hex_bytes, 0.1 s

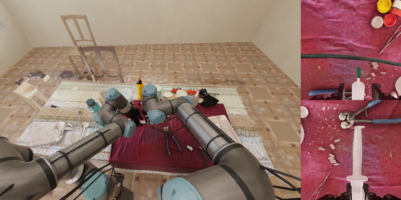R -43 766 449, -8 100 0, -1 0 -100, 19. L -85 764 450, 43 90 0, 1 0 100, 46. Camera 929, -2 77 64, 100 3 0

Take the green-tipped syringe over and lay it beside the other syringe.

800800800800800800FFF80080080080080080085C
